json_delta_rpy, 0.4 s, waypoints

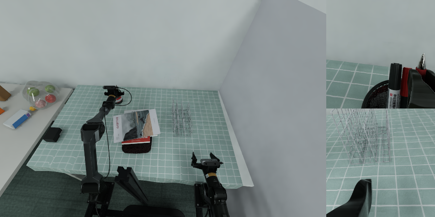R 176 -277 125, 93 8 -35, 5 -99 -10, 100. L 679 331 132, 97 4 -23, 5 -100 2, 10. Camera -113 -39 904, 62 0 -79, 3 -100 3

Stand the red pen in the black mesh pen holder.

{"right": {"position": {"x": 0.0, "y": -0.1, "z": -0.1}}, "left": {"position": {"x": -1.1, "y": -2.2, "z": -9.0}, "rotation": {"roll": 0.2, "pitch": 1.1, "yaw": -0.2}, "grip": 0.00}}
